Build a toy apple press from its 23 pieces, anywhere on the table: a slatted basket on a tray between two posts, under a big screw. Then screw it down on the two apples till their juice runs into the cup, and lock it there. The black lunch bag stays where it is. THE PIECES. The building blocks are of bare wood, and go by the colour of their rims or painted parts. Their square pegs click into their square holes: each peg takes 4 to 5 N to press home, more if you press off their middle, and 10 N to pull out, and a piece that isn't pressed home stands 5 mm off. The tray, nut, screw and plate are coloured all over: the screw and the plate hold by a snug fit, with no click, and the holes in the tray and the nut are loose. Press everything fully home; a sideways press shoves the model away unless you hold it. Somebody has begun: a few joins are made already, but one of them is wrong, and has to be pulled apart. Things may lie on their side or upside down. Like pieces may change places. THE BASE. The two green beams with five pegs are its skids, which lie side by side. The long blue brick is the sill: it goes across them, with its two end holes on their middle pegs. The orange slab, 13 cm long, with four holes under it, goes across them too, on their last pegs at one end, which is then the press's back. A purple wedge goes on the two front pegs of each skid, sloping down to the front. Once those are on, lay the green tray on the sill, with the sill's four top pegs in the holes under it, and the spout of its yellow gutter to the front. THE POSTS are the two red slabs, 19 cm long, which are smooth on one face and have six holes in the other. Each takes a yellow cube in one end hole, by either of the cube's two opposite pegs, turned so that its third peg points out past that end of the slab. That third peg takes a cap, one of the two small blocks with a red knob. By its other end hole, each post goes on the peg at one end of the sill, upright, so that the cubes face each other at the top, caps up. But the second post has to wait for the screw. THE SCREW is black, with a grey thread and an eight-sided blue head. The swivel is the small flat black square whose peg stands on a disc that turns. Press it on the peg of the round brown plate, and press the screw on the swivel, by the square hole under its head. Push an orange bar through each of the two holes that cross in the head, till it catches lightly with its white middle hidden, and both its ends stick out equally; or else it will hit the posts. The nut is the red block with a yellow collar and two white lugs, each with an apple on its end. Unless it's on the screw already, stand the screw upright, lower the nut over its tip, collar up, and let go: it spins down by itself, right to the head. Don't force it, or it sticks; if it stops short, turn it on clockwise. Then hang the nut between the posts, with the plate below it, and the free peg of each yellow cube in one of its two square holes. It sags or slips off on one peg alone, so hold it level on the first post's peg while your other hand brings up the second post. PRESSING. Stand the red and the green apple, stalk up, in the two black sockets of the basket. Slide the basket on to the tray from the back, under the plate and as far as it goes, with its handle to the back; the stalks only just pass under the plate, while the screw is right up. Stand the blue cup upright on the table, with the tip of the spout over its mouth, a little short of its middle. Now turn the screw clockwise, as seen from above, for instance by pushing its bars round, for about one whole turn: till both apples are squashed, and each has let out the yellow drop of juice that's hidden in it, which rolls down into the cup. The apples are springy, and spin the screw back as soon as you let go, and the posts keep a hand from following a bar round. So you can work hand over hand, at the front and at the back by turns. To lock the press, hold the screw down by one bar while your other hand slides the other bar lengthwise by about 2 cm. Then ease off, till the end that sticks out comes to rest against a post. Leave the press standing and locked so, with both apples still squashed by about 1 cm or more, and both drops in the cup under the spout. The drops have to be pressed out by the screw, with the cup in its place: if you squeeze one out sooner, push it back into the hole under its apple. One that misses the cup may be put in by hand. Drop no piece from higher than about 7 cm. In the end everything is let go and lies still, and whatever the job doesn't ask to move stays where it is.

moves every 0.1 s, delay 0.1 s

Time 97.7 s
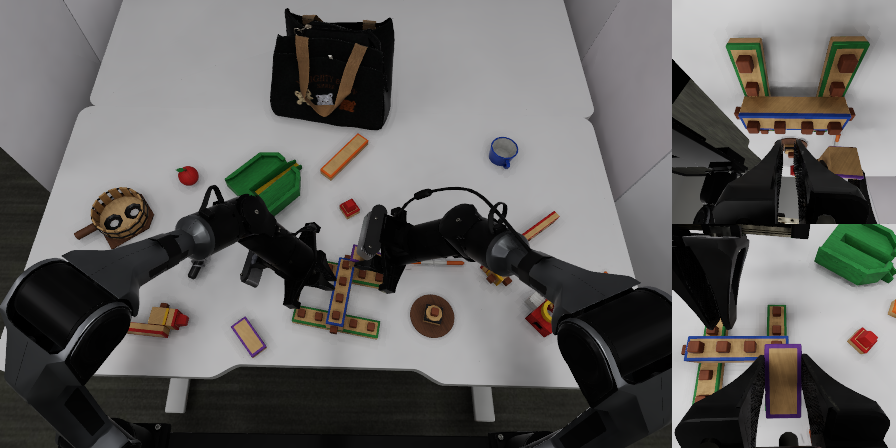C564 R512691329439578516521496598031 L498689316555582485524501597012

R508526491495500495490 L470501487502515502508
R508525489494499495490 L470504486502516502517
R508525489494499495490 L466505485503518502516
R508525489494499495490 L471503488503515502508
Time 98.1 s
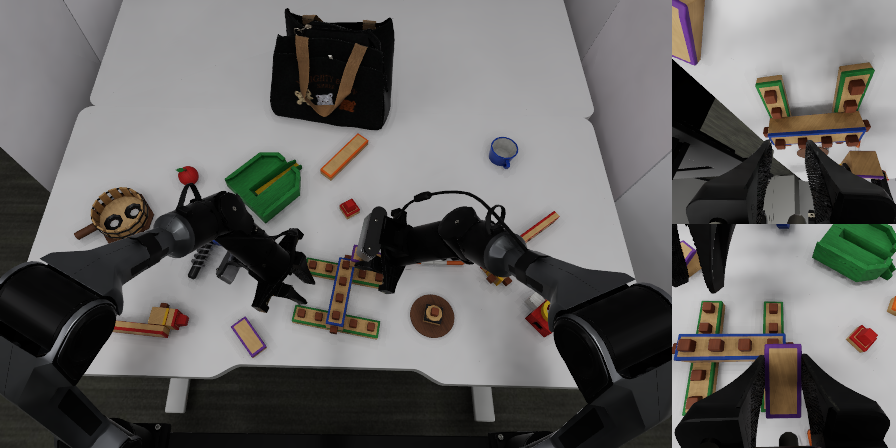C564 R513692330439578517521495598031 L488691312551583477540501591034

R508525489494499495490 L469505487503516502517
R508525489494499495490 L466506486503518502517
R508524489494499495490 L471504487503516501508
R508524489494499495490 L470503488503516502500
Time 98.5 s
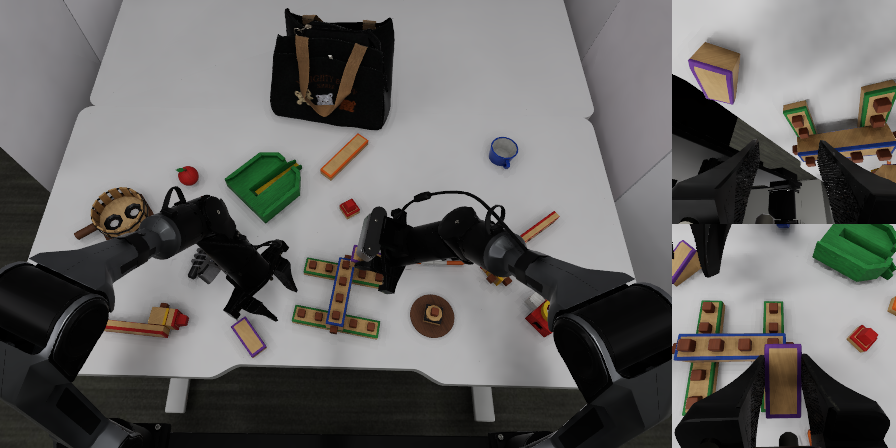C564 R513693330440578517521495598031 L478695308544584470556500583054

R507520490495500496490 L471503488502515502500
R506517491496500497490 L471504488502515502500
R506517491496500497490 L479501491502511501500
R506516492496500497490 L482500493502509501500
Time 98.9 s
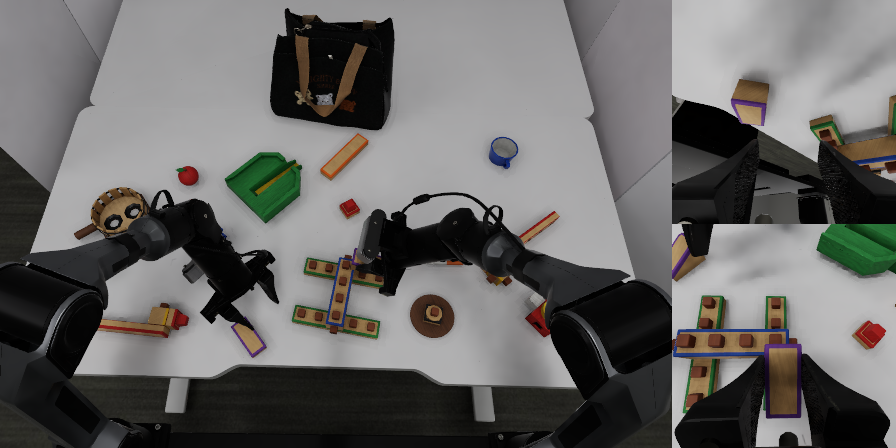C564 R513694329440579515521497598031 L469697305538585464568500574054

R506516493496500497490 L484500494502508501500
R506516493496500497490 L484500494502508501500
R506516493496500497490 L485499494501507501500
R505516492497500497490 L487499495501506501500
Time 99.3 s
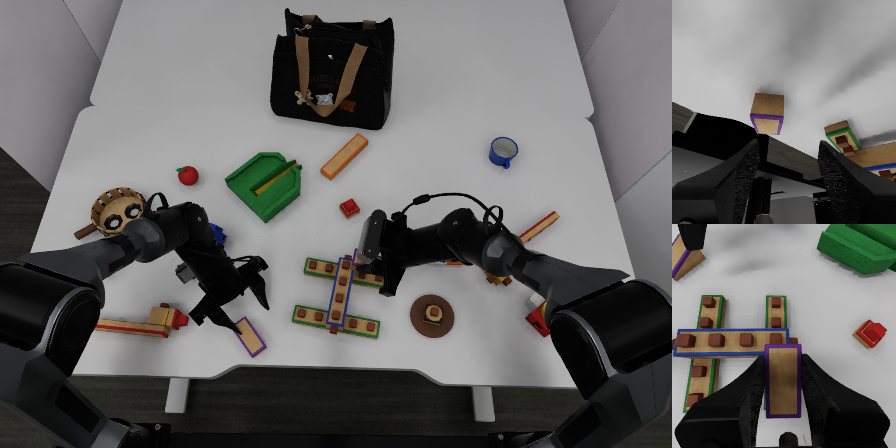C564 R513694329440579515521497598031 L465699303535586462573500568054

R505515492497500497490 L488498495501506501500
R505515493496500497490 L488498495501506501500
R505515492496499497490 L488499495501506501500
R505515492497499497490 L490498496501505501500
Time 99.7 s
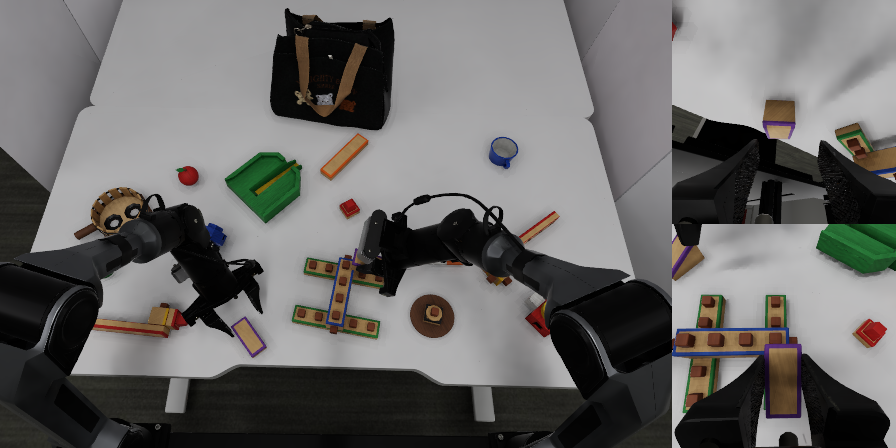C564 R513694329441579516521497598031 L462699302532586461577500564054

R505515493497499497490 L493497497501503501500
R505515493497499497490 L495496498
R505515492496499497490 L496496498
R505515492496499497490 L496496499
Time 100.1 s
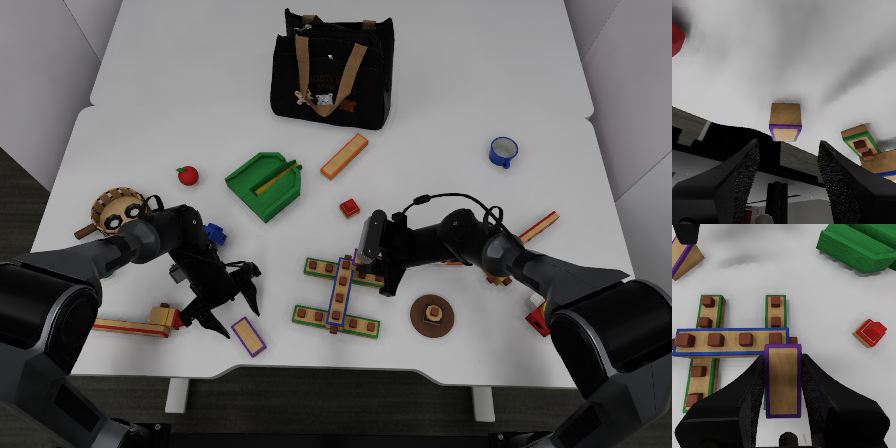C564 R513694329441579516521497598031 L461700302531586460578500562054

R505515492496500497490 L496496499
R505515492497499497490 L496496499
R505515493497499497490 L496496499
R505515492497499497490 L496496499
R505515492496499497490 L497496499
R505515493496499497490 L498497499
R505515493496500497490
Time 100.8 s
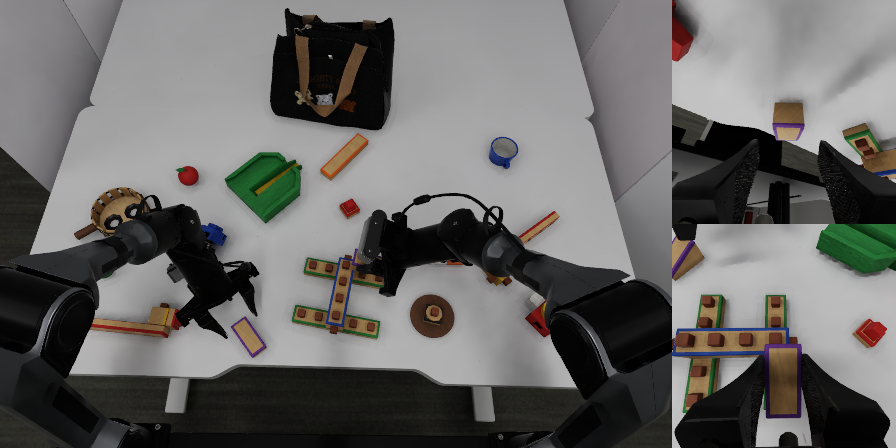C564 R513694329441579515521497598031 L460699301531587460579500561054

R505514493497499497490
R505514492497499497490
R505514492497499497490
R505514493497499497490
R505514493497499497490
R505514493497500497490
R505514493497500497490
R505514493497499497490
R505514492497499497490
R505514492497499497490
R505514493496500497490
R505514493496500497490
R505514492497499497490
R504514493497499497490
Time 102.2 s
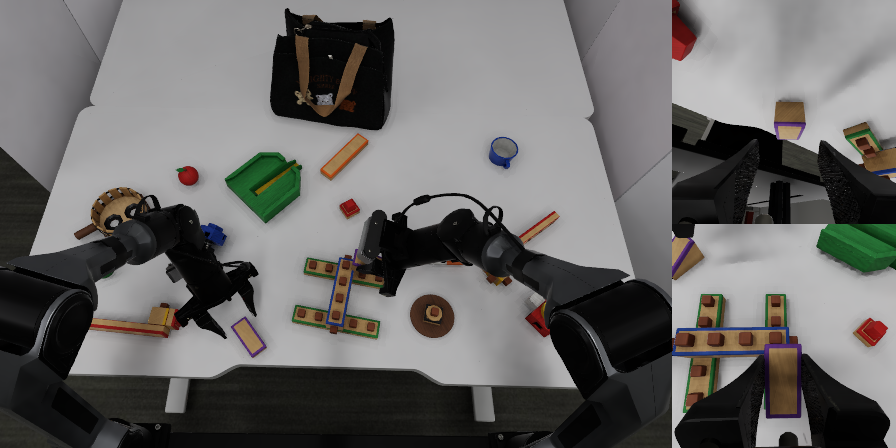C564 R513695329441579515521497598031 L460699301530587460579500561054

R506518490496498496490
R507521488494498496490
R507523486494498495490
R507523486494498495490
R507524487494498496490
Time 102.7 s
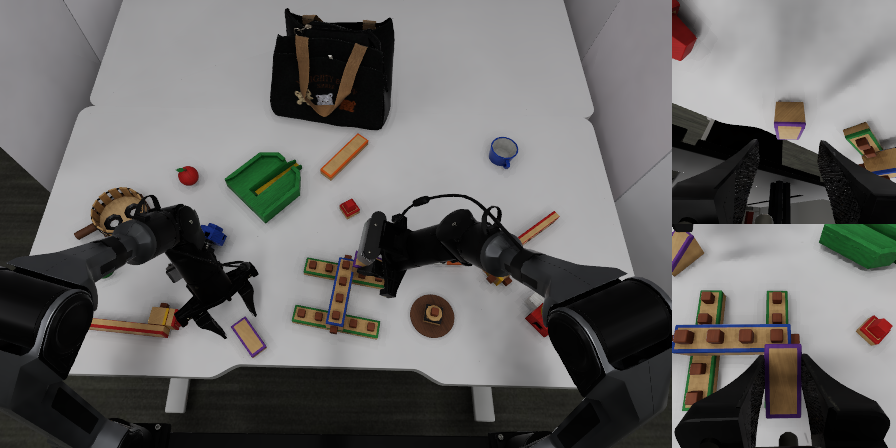C564 R514696329441580514521498598031 L460699301530587460579500561054

R507526487494498496490
R507529487494498496490
R507530487495498496490
R507529487495498495490
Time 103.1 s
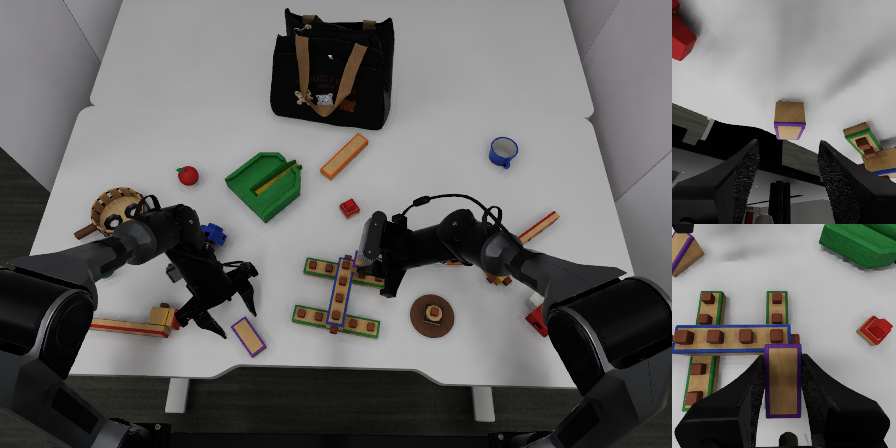C564 R514696329441579514521498598031 L460699301530587460579500561054

R508529486494499495490
R508529485493499495490
R508529485493499495490
R508529485493498494490
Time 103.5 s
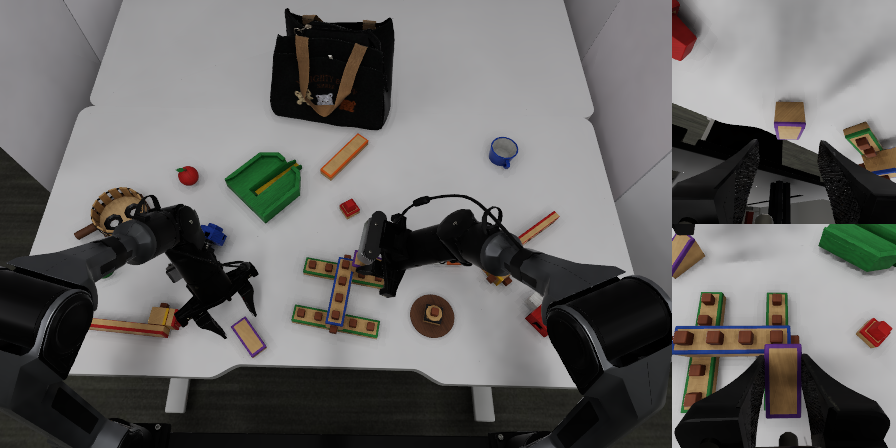C564 R513696329440579514520498598031 L460699301530587460579500561054

R508529485494498494490
R508529486494499494490
R508529486494499494490
R510535483493498493490
R511539482492498492490
R512542481491498492490
R512544480491498491490
R513546479491498491490
R513546479491498491490
R513547479491498490490
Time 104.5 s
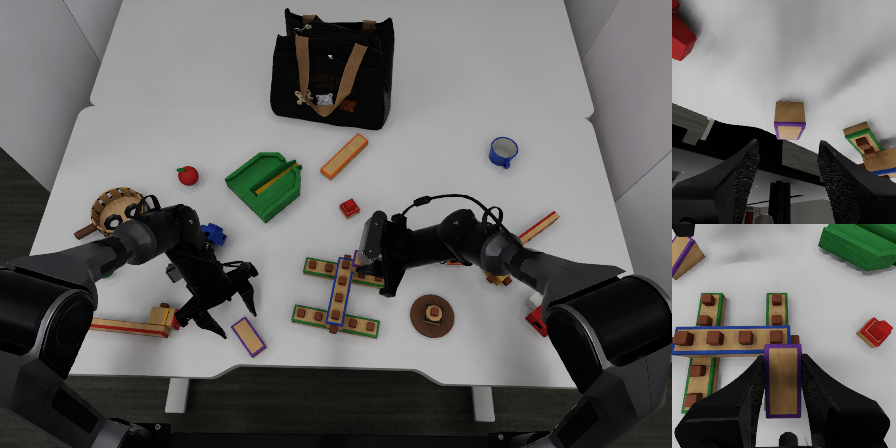C564 R513696329440578514521498598031 L460699301530587460579500561054

R513548479491498490490
R513548479491498490490
R514549479492498490490
R514550479492498490490
R514551478492498490490
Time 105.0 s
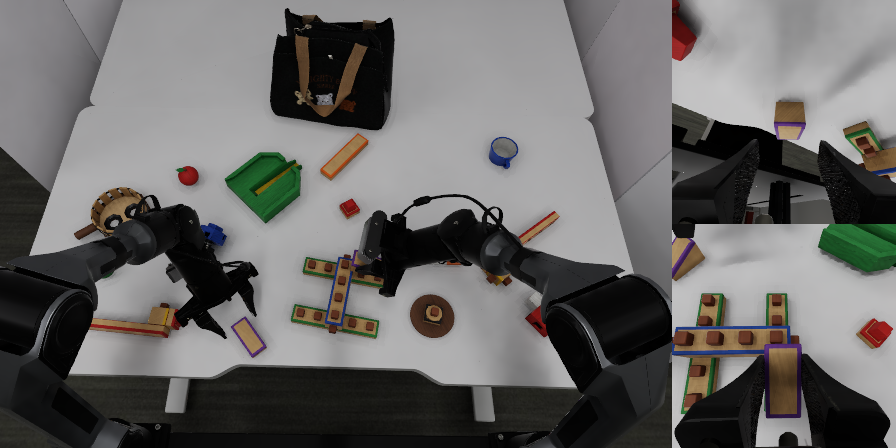C564 R513696329439578514521498598031 L460699301530587460579500561054

R500500500500500500490
R500500500500500500490
R501503497
R502505496
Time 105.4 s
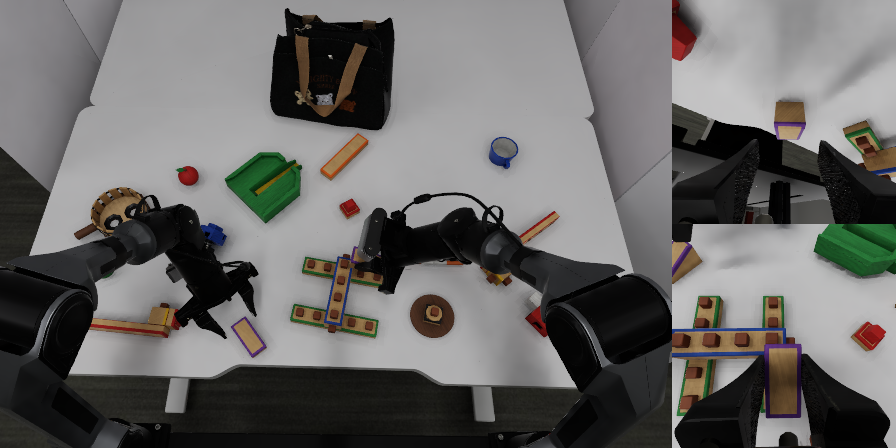C564 R513695330438577516521497598031 L460699301530587460579500561054

R502506495498499498490
R502507495
R502507494498499498490
R502507494498499498490
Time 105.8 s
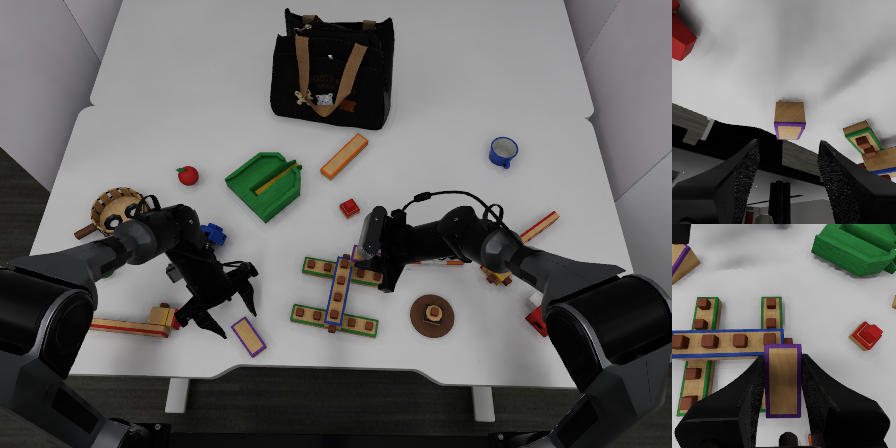C564 R513695331439577516522497597031 L460699301530587460579500561054

R504508491497498496490
R506507489497498495490
R506507488496498495490
R507507486496497495490
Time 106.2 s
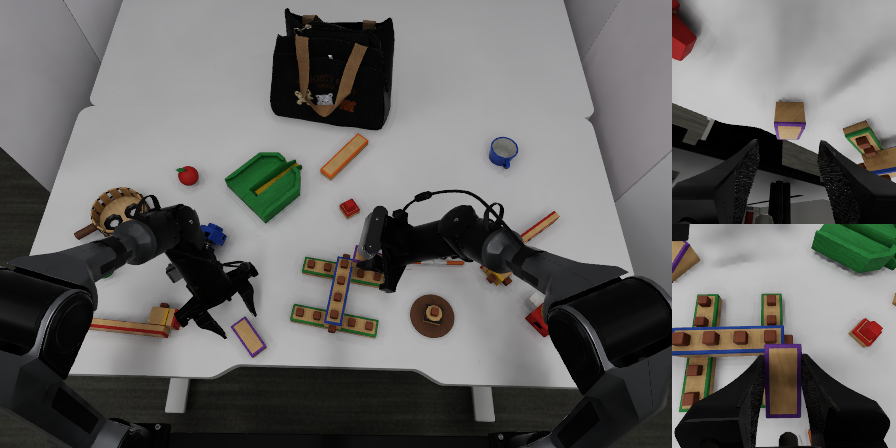C564 R514694331441579516522497597031 L460699301530587460579500561054

R507508485495497495490
R506508484495497495490
R504508486496497496490
R503508488496497497490
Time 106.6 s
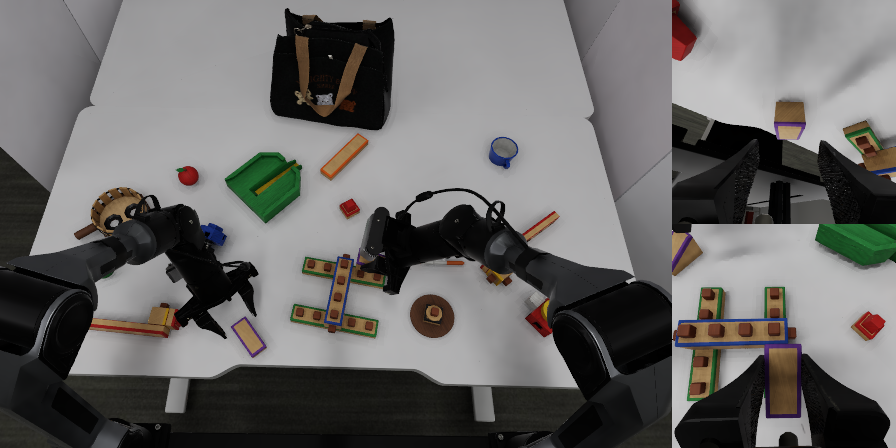C564 R515694329443581514522498598031 L460699301530587460579500561054

R502509489497498498490
R502509490497498498490
R502509490497498498490
R502509490497498498490
R502509490497498498490
R502509490497498498490
R502509490497498498490
R502509490497498498490
R502509490497498498490
R502508491497498498490
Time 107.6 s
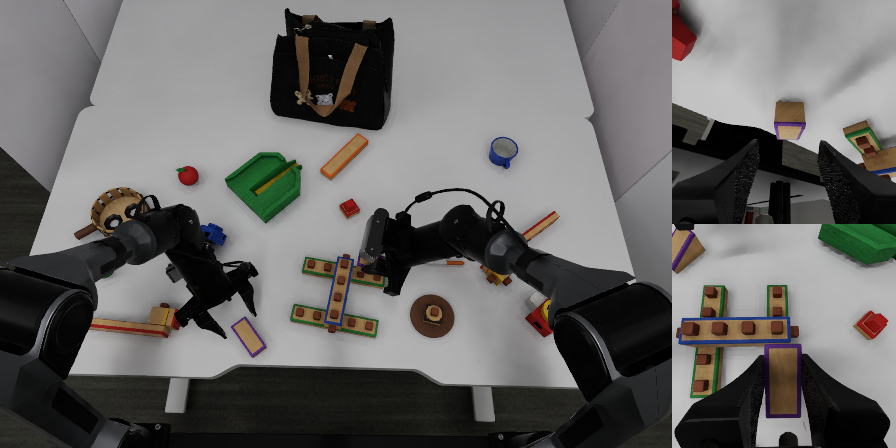C564 R516694328444582513521499598031 L460699301530587460579500561054

R501507493
R501505496
R500504497
R500504497
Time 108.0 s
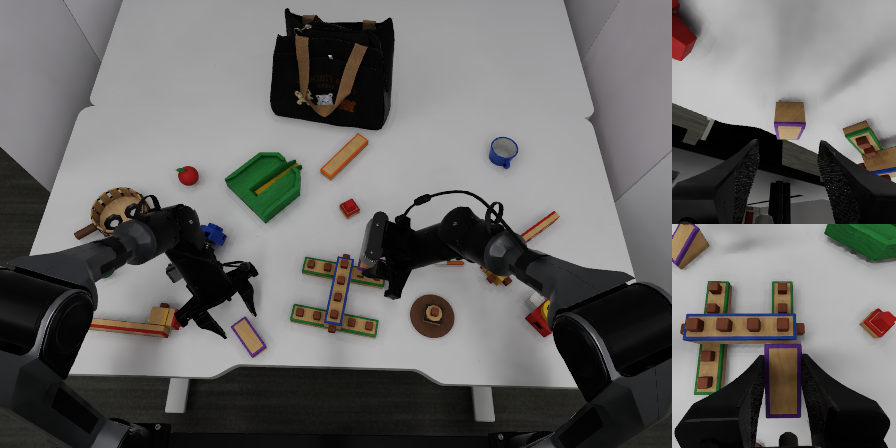C564 R516695327444582511520500598031 L460699301530587460579500561054

R501504497
R501504498
R501504498
R501504498
R501504498
R501504498
R501504498
R500504498
R500503499
R500502499
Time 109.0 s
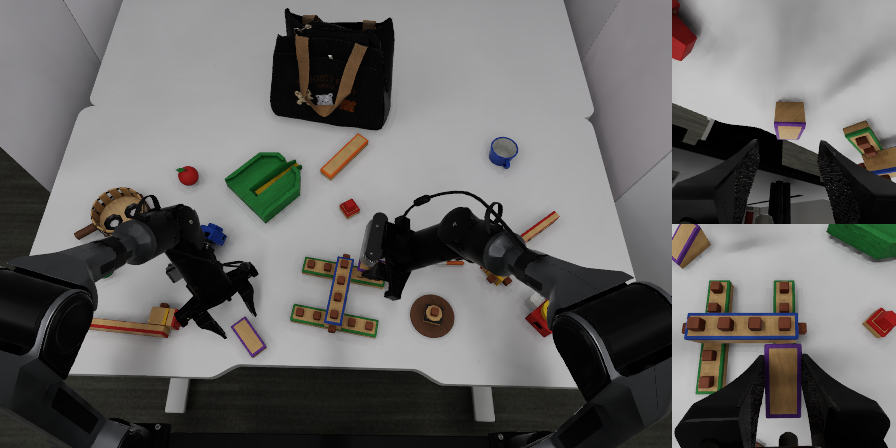C564 R516695326445583511519500598031 L460699301530587460579500561054

R500502499
R500502499
R500506502500501501490
R499509503
R499511504500502502490
R498510504
R498510505
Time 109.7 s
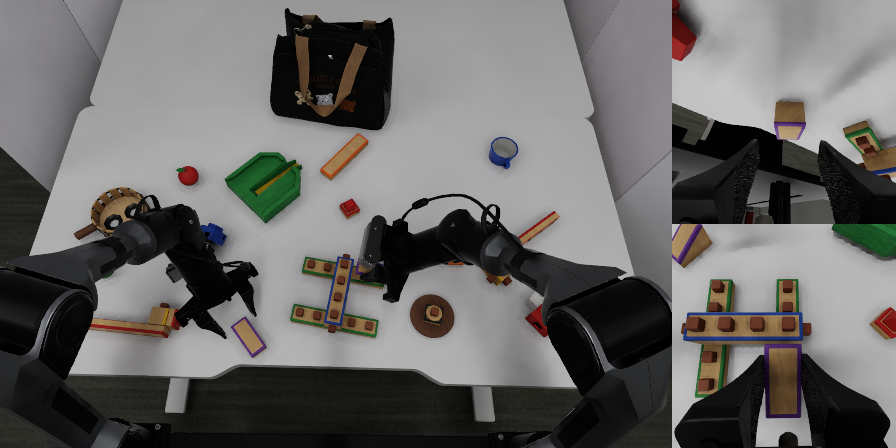C564 R515698326443582509519502598031 L460699301530587460579500561054

R499508505
R499508505
R499508504
R499506504
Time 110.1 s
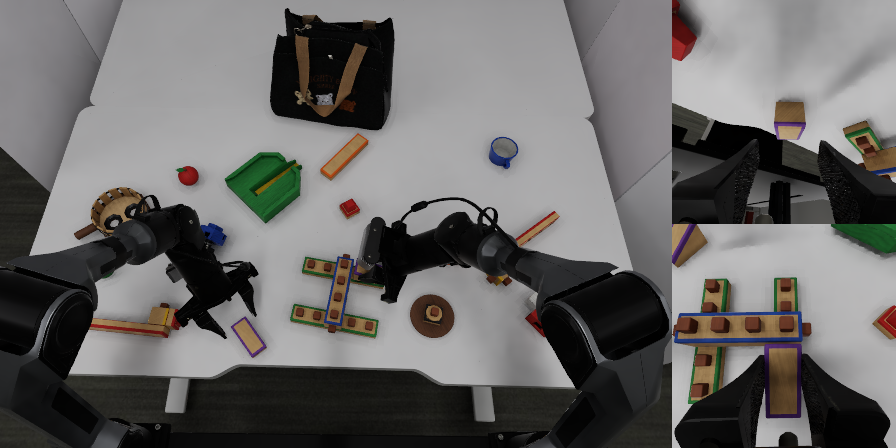C564 R514700326443581510520502598031 L460699301530587460579500561054

R500504504
R501503504
R501502504
R501502504
R501502504
R501502504
R501502504
R501502504
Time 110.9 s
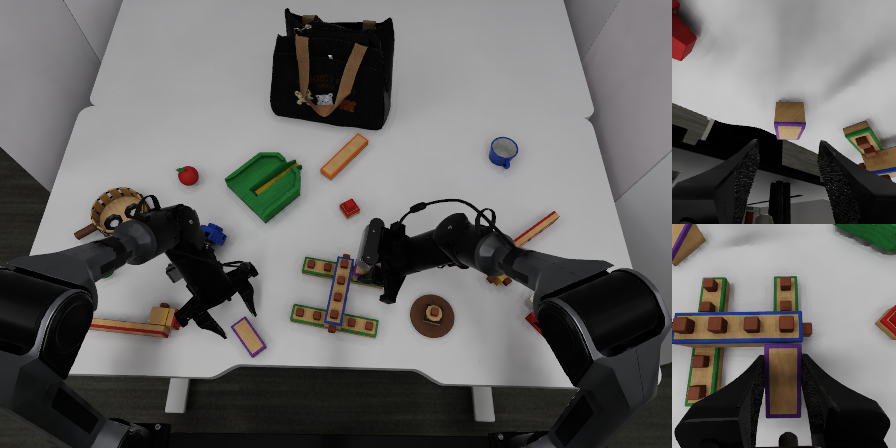C564 R514701326443581510520502598031 L460699301530587460579500561054

R501501503
R500501502
R500501502
R501501502
R501501502
R501501502
R500501502
R500501502
R500501502
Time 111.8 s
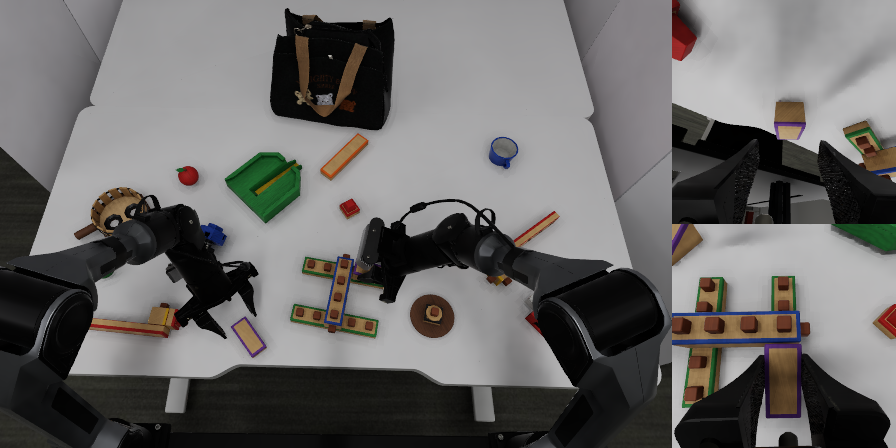C564 R514701327443581511521502598031 L460699301530587460579500561054

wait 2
R501499498500499499490
R502498495500498498490
R502498495
R501494497
R500490498
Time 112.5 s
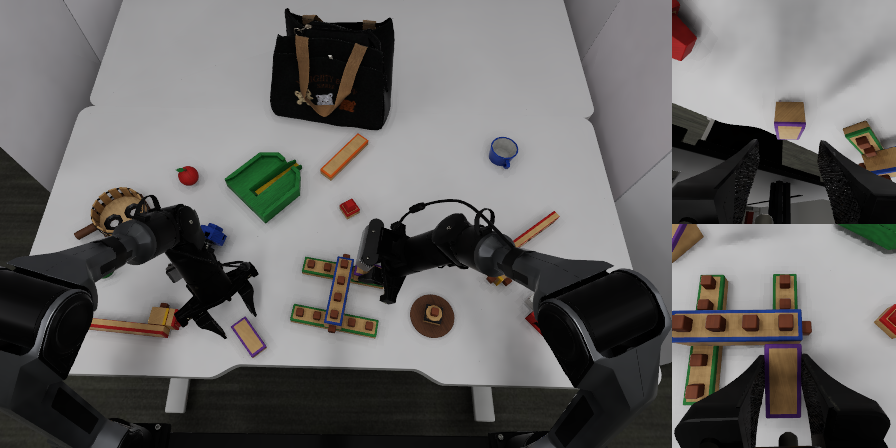C564 R514701326444582510520501598031 L460699301530587460579500561054

R499492499
R497495500
R496496501
R497495501
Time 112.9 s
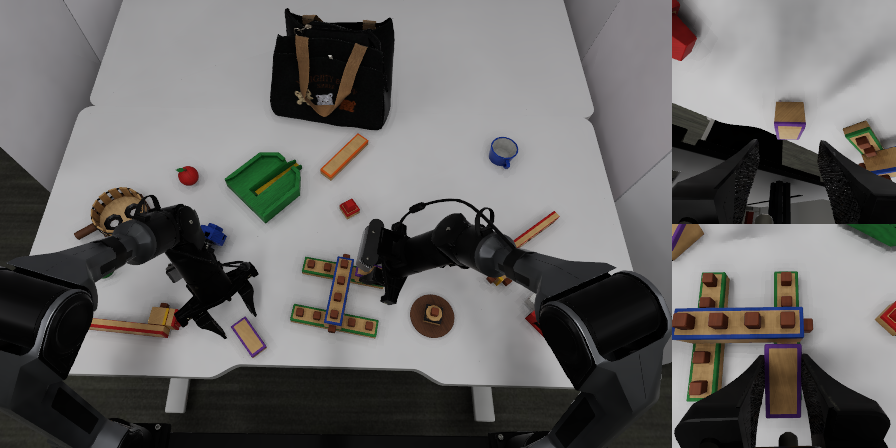C564 R515701326445583510520502598031 L460699301530587460579500561054

R497495501
R497496501
R497496501
R497495501
R497495501
R497496502
R498496502
R498495501
R498496501
R497496501
R498496501
R498496501
R498496501
R498496501
R498496501
R498496501
R498496501
R499497500
R499498500
R499498500
R499498500
R499498500
hold
R498498503501500501490
R496498505502501502490
R497499505
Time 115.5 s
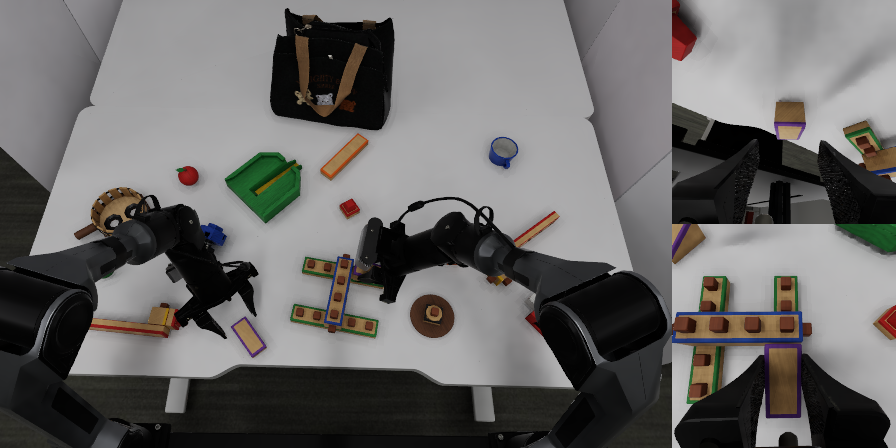C564 R514700326444582510519501598031 L460699301530587460579500561054

R498500503
R500501502
R500502502
R500502502
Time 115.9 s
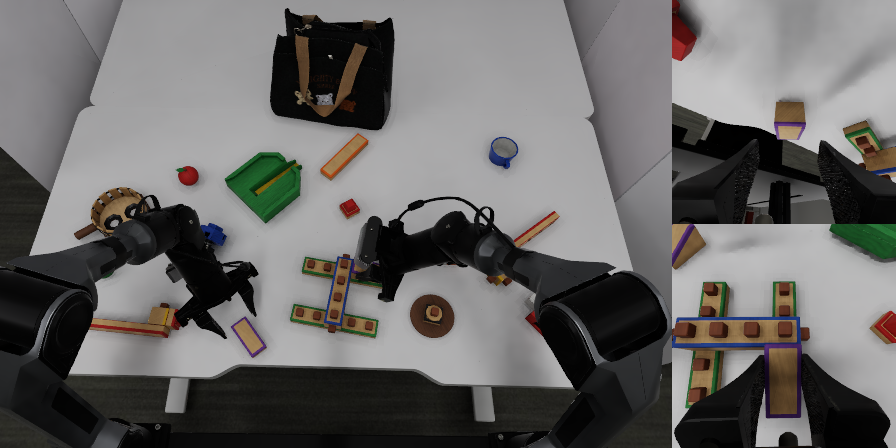C564 R513699327443581511520500598031 L460699301530587460579500561054

R500502502
R500502502
R501502502
R501502502
R501502502
R501502502
R501502502
R501502502
R501502502
R501502502
R501502501
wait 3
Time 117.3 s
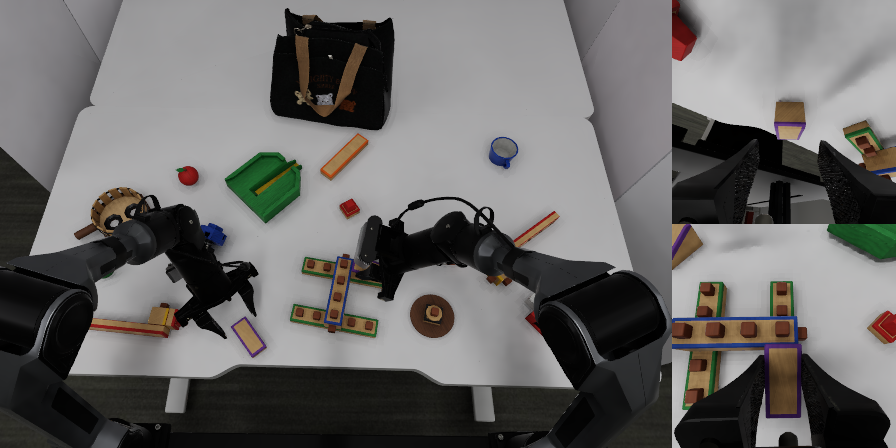C564 R513699328443581512520500598031 L460699301530587460579500561054

hold
R501504499499499500490
R501507499
R500506499
R500504499
R501504499
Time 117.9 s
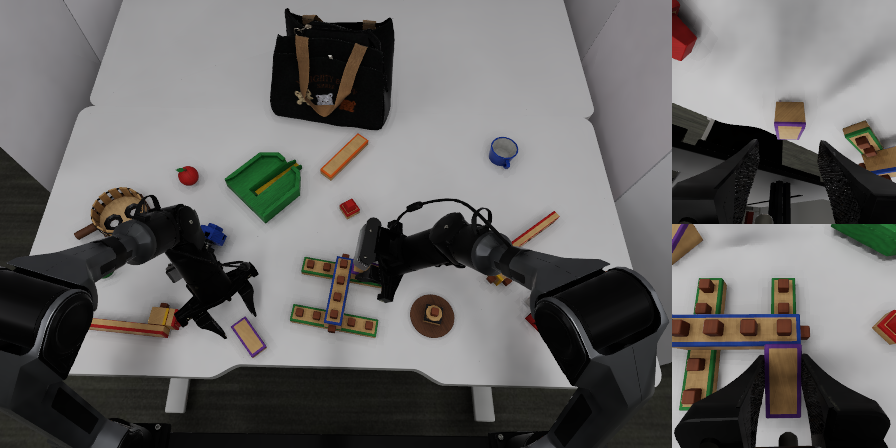C564 R513701327443581511519500598031 L460699301530587460579500561054

R501505499
R502506498
R502507497
R502506497
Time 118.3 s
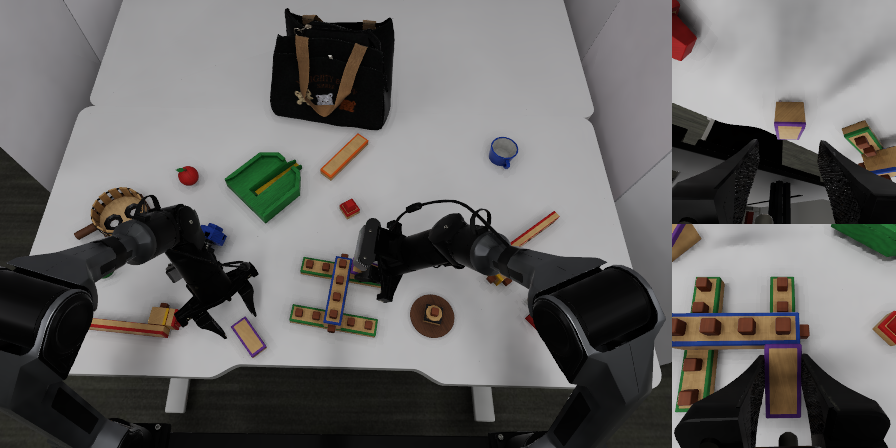C564 R513702328443581511519500598031 L460699301530587460579500561054

R502505497
R502503497
R502503497
R503503497
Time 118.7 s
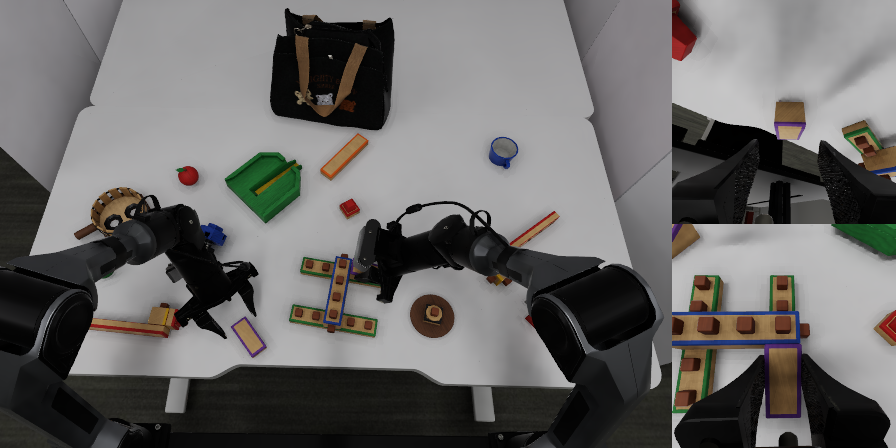C564 R513702328442581512519499598031 L460699301530587460579500561054

R503503497
R502503497
R502503497
R502503497
R502503497
R503503497
R502503497
R502503497
R502503497
R502503498
R502503497
R502503497
R502503498
R502503497
R502503497
R502503497
R502503497
R502503497
R502503497
R502503498
R502503498
R505510494498499497490
R508518491497498495490
R511524488495498493490
R514530484494498492490
R516533482494498491490
R518536480493497490490
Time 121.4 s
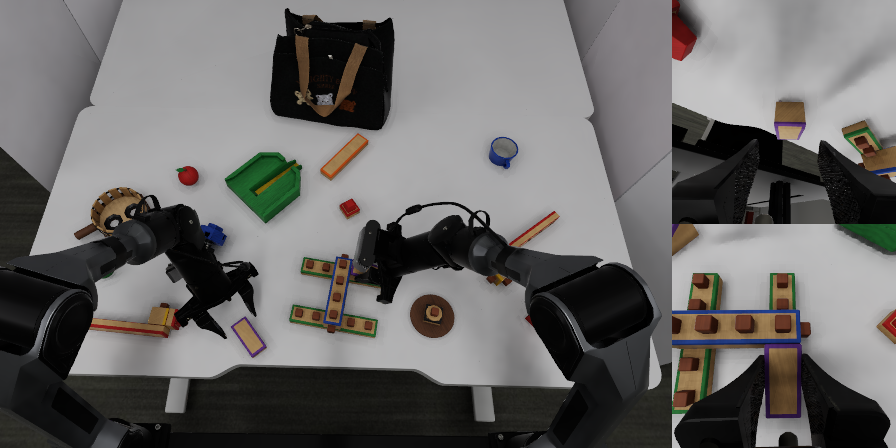C564 R513704327443582511519500598031 L460699301530587460579500561054

R517533480494497491490
R516531481494497491490
R516532481494497491490
R516532481494497491490
R512523486495498494490
R507515490497499496490
R503507494498499498490
R498498499500499500490
R499500498
R501502497
R501502497
R501502497
R501502497
R501502497
R501502497
R501502497
R501502498
R501502498
R501502499
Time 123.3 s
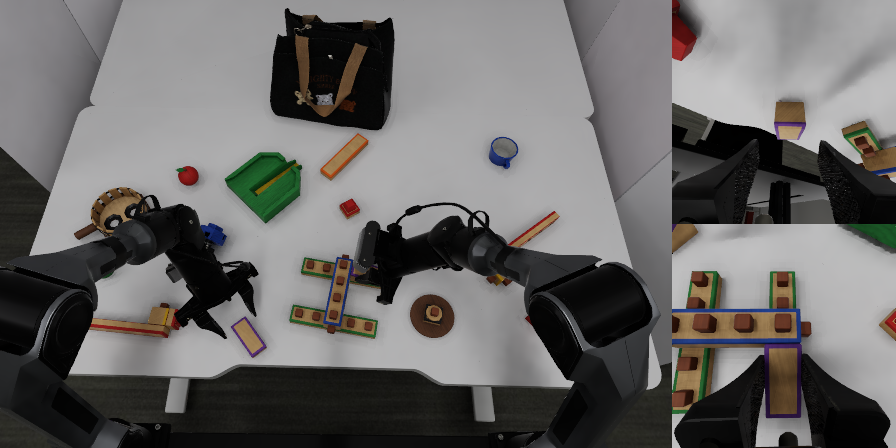C564 R513704327443582511519501598031 L460699301530587460579500561054

R501502499
R501502499
R501502499
R502502499
R501502499500500500519 L501501500
R501502499500500500519 L501501501500502500500
R509490498500499499515
R514472502
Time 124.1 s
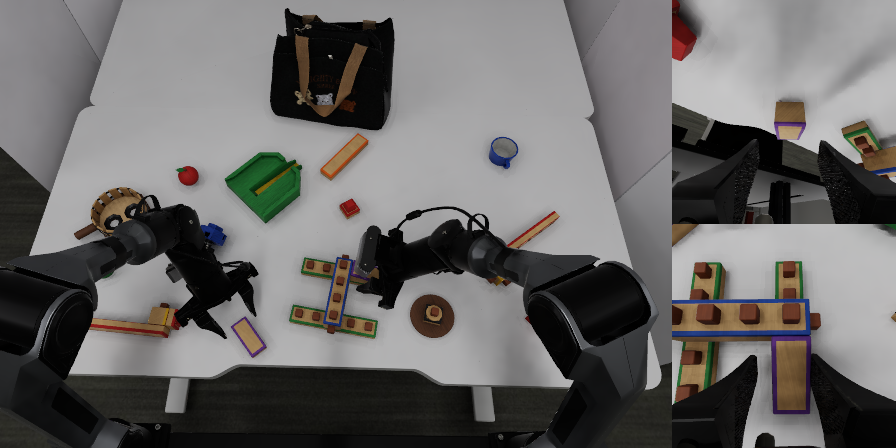C564 R514706325445583508519503598048 L460699301530587460579500561054

R521462503502505502500
R526460502502509503500
R530464501502515503500
R533468500502519503500
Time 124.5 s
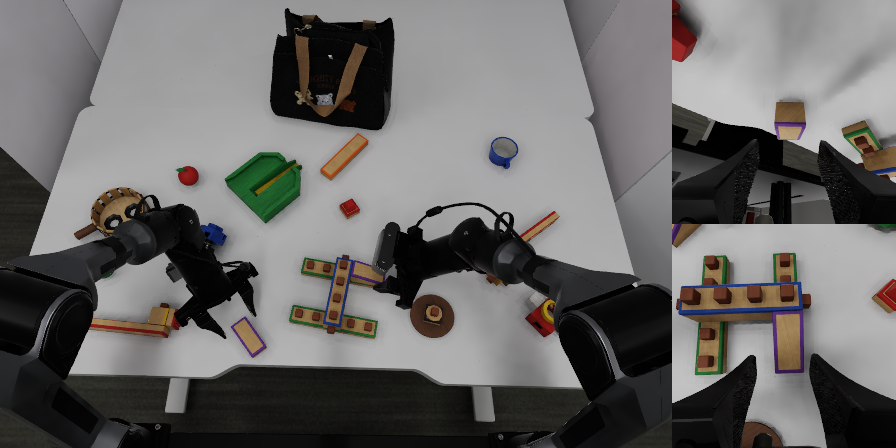C564 R523698323447584512525502597049 L459699301530587460580500561054

R522476502503514503500
R524477504504516502500
R529475505505519501500
R523478507504516501500
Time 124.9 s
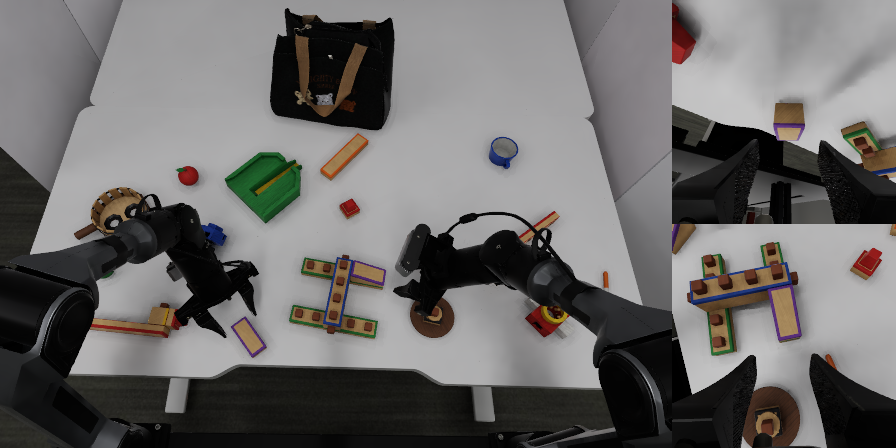C564 R532693320449584519541504591049 L460699302530587460580500560054

R525477508505517501500
R530475507505520501500
R524478507505516501500
R526477506505517501500
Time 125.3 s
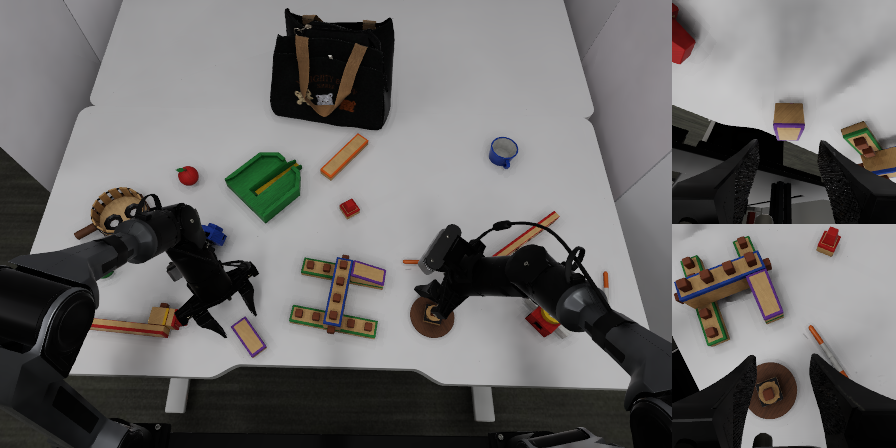C564 R542689318455585529558503582049 L460699302530587460580500560054

R531474505505519501500
R524477506505516501500
R527477505504517501500
R531475503504519501500
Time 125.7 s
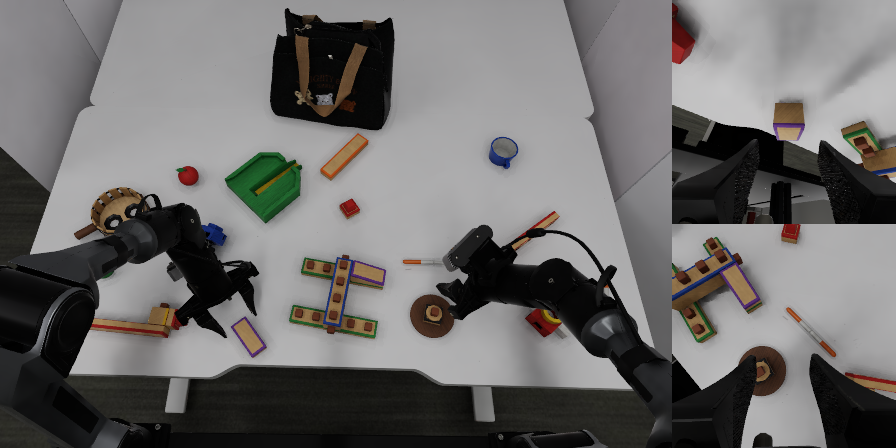C564 R550685317462585537571501571049 L460699302530587460580500560054

R524478504504515501500
R526477501504516501500
R530476499503518501500
R523479500503514502500
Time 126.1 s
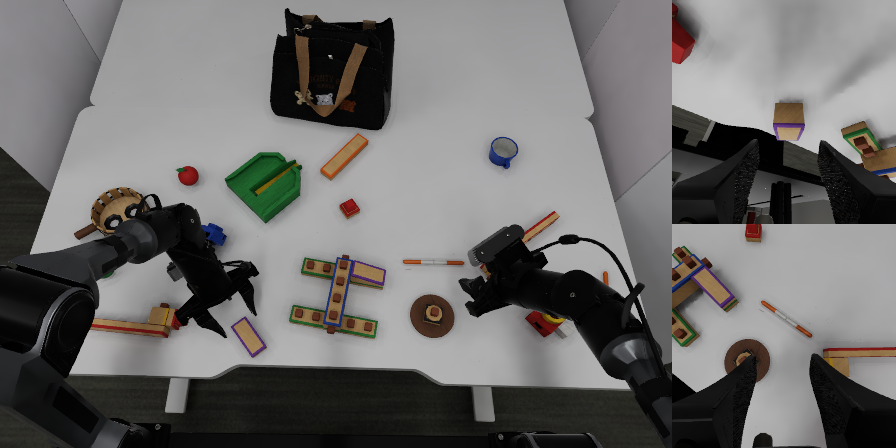C564 R561680317472584546584499554049 L460699302530587460580500560054

R523479500503514501500
R523478501503514501500
R524478500503515501500
R516481502503510501500
